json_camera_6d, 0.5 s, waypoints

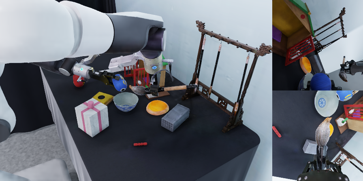R 73 -2 808, 14 52 84, 20 -85 49, 22. L -86 -41 1001, 93 29 -21, -5 -47 -88, 56. Camera 621, 0 -84 -54
{"right": {"position": [0.073, -0.002, 0.808], "rotation": [-0.970, -0.104, 0.222, 0.204, -0.846, 0.493], "gripper": 0.022}, "left": {"position": [-0.086, -0.041, 1.001], "rotation": [0.355, -0.835, 0.421, -0.049, -0.466, -0.884], "gripper": 0.056}}

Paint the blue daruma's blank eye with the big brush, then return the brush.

{"right": {"position": [0.075, -0.002, 0.807], "rotation": [-0.969, -0.104, 0.225, 0.205, -0.846, 0.493], "gripper": 0.010}, "left": {"position": [-0.077, -0.040, 0.993], "rotation": [0.464, -0.872, 0.155, -0.088, -0.219, -0.972], "gripper": 0.046}}
